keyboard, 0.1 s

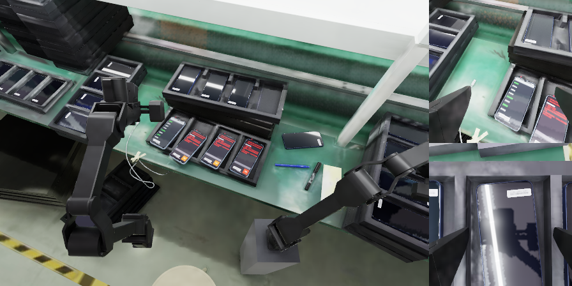R 635 709 280, 32 93 -18, -48 0 -87, 85. L -254 589 508, 2 64 77, 100 1 -3, 86. Camera 866, -2 85 53, 100 2 0

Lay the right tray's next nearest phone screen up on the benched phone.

R> a1 f1 s2 x1
